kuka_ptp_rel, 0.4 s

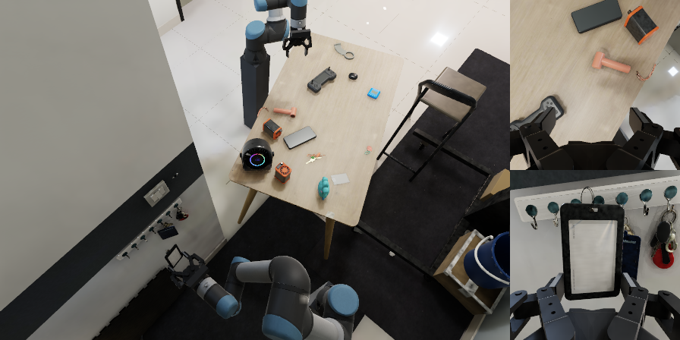R joints 26 -58 118 -226 -114 12, -604 -485 230, -60 77 -21, 80 59 -12, 63. L joints -214 -116 119 -108 -91 7, 138 403 318, -1 -28 -96, -100 10 -1, 85. Camera -354 -812 1562, 10 44 -89, 97 -22 -1

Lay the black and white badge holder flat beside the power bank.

R: PTP_REL {A1 -11.55, A2 -2.54, A3 8.85, A4 -10.93, A5 7.46, A6 -5.10}
R: GRIP(23.3)
L: PTP_REL {A1 -6.14, A2 3.79, A3 1.92, A4 -16.44, A5 2.64, A6 -6.43}
